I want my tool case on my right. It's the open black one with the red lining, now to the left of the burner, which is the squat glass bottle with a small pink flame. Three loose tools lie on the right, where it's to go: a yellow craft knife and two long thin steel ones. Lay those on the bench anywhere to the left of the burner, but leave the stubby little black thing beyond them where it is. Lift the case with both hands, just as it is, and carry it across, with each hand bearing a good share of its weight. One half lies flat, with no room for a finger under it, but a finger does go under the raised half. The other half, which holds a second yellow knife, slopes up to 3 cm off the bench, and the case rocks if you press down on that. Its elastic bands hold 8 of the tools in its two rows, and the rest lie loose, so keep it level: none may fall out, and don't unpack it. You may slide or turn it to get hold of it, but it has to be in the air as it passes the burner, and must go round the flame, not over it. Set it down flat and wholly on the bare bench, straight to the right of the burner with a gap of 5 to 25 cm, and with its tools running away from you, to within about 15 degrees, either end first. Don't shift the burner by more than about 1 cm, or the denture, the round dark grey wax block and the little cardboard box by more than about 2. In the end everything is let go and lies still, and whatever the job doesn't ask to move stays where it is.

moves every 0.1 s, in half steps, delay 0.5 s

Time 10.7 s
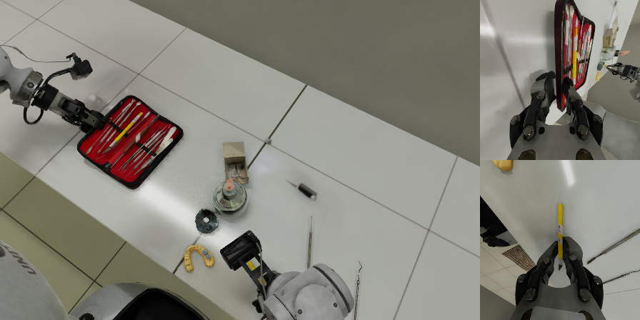C562 R513684273484596521581500559008e533615182 L415676364573567486559429461012e336617304

R468446524502504499493
R453426538503508501493
R423434558504508502493e506522570
R407452570503508501493e510518599
R396468575503506501493
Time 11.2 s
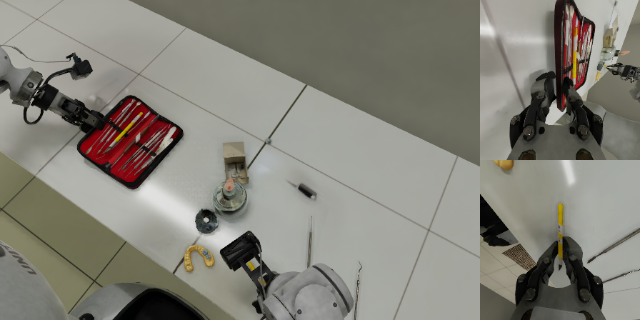C562 R513683272485597520581500559008e533615183 L415676364573567486559429461012e336617304

R397478580504506499493
R399490576502506499493e502488630
R401494575501506497493e490484634
R405502574501506497493
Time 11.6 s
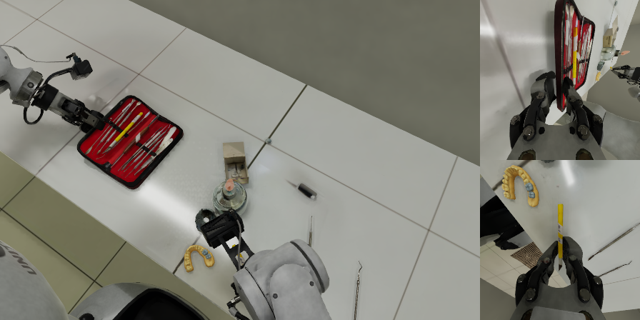C562 R502672280486597521585501553008e533618192 L415676364573567486559429461012e336617304

R406506571502506499493
R410524564502508499493
R417536559502508499493
R436552542e460496555
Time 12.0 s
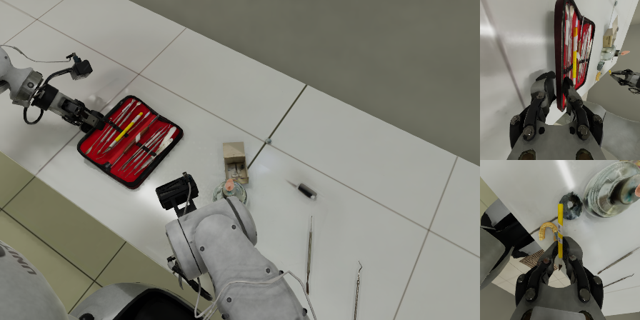C562 R481670294487597522589501546008e532620216 L415676364573567486559429461012e336617304

R454560528498504501493e474492541
R485546517
R493530507
R497512502501500502514
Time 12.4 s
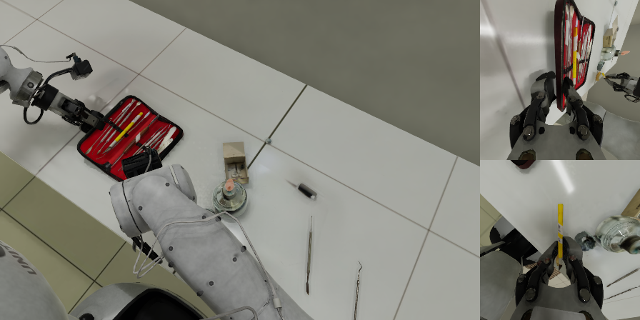C562 R463673308490597523591499541008e523621236 L415676364573567486559429461012e336617304

R497504499501500502511e513480513
R499500498500500500508e514478515
R506502501
hold
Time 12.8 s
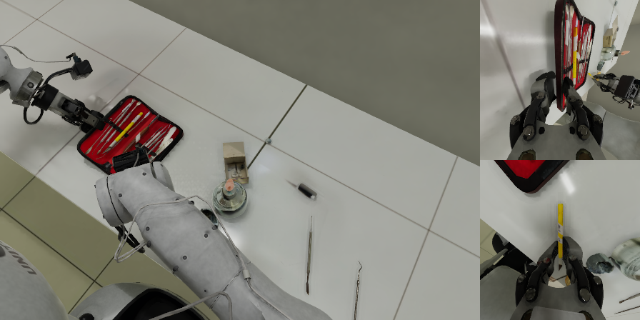C562 R455682313491597523592500539008e517621243 L415676364573567486559429461012e336617304

hold
hold
hold
R507486493500504500500
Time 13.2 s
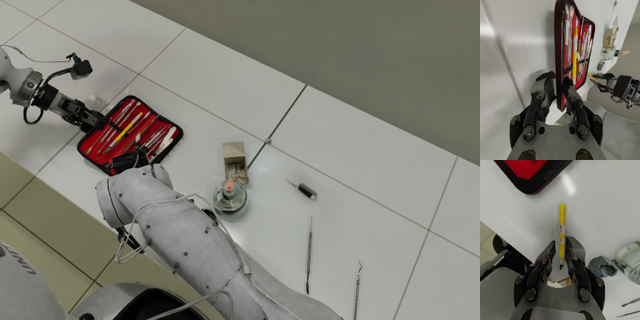C562 R454684313490597524592500539018e518619245 L415676364573567486559429461012e336617304

R513474484
R532446469500510500505
R548424457503518501505e566448480
R581434456503520501506e582440458
R612454460503520498500
R628476462502524499500
R626484463503522501500
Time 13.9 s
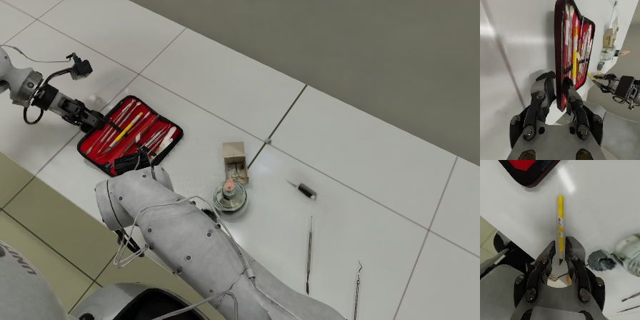C562 R456682311491597523593500537018e519618244 L415676364573567486559429461012e336617304

R627492464500522500505e553458403
R627496464500522500505e544456407
R630496472502522499505
R626500473502522499500
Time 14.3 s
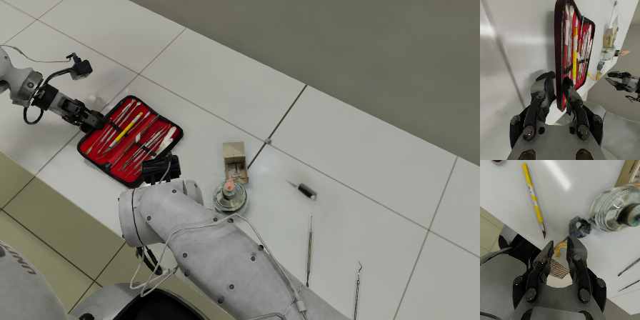C562 R474670301495597524598500522024e535609233 L415676364573567486559429461012e336617304

R621508476502522499500
R620514479500520500500
R610528492500518500500
R603538507500518500500
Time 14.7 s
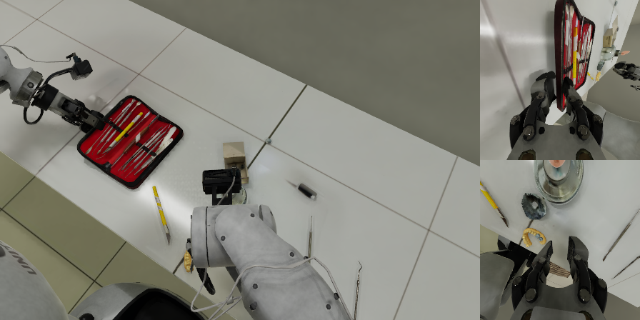C562 R500669293498597525600500507029e545602214 L415676364573567486559429461012e336617304

R570536509500514500500
R547526510500510500500
R517512508
R505502504
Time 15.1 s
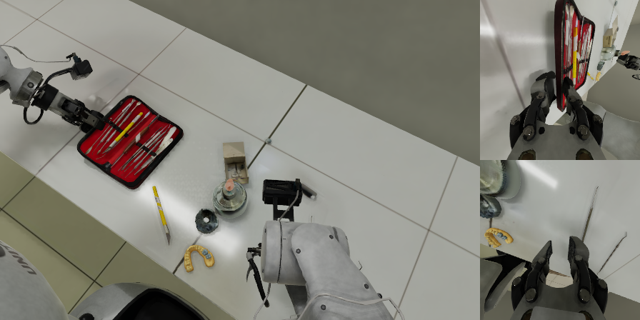C562 R523671289502597526600500493031e547597200 L415676364573567486559429461012e336617304

R498498504
R498498504
R498498504
R498498504
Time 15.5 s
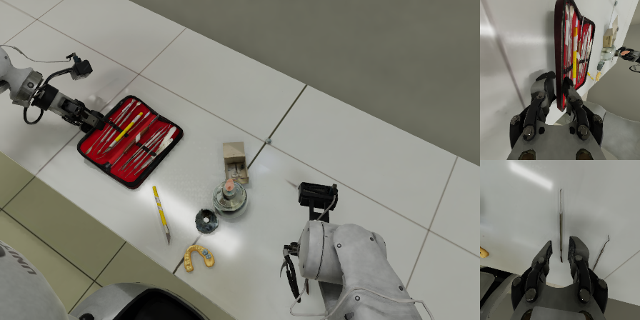C562 R537678290504597525599500485031e547597199 L415676364573567486559429461012e336617304

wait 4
R499504503
R499510506
R499512506
R499514503499500498491
R503516501499500498491
R502514499500500500494
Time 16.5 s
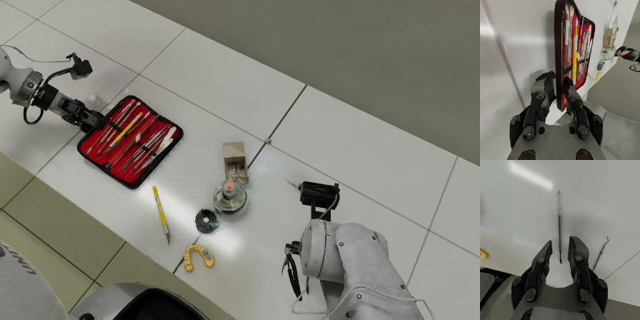C562 R537678291504597525599500485031e547597200 L415676364573567486559429461012e336617304

R502514496
R501516497
R501514497
R502510499
